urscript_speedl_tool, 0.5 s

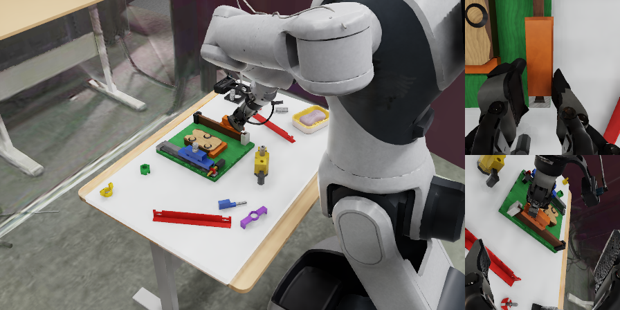R 162 676 1240, -56 25 -79, -65 -72 24, 108. L 19 803 1129, -41 86 30, 58 0 81, 23. Camera 883, 0 64 77, 100 0 0

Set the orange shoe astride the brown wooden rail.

speedl(in_tool([0.000, 0.000, 0.000, 0.00, 0.00, 0.00]), a=5) # right
rq_move(24) # right
speedl(in_tool([-0.010, -0.001, 0.020, 0.00, 0.01, 0.01]), a=5) # left
rq_move(255) # left
